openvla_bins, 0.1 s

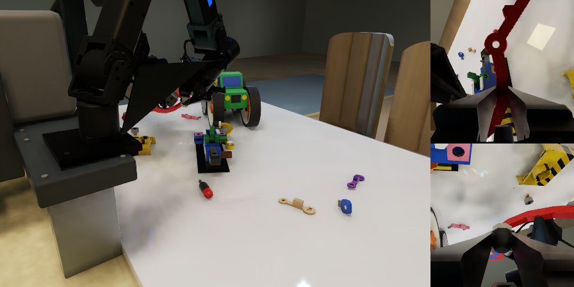R -83 -121 901, -45 40 80, -88 -8 -46, 21. L -158 -104 920, 47 73 -49, -66 66 36, 15. Camera 383, 0 -93 -37

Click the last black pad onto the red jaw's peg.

130 122 130 129 133 141 25 128 128 128 128 128 128 0
